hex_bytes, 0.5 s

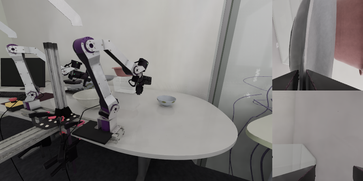R 32 183 767, 13 55 83, -9 84 -54, 34. L -350 154 945, 60 32 73, 21 -95 24, 6. Camera 348, 0 27 96, 100 0 0

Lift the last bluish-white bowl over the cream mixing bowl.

9F585588E647B35A68999B7581E72A7EA99775FFFF
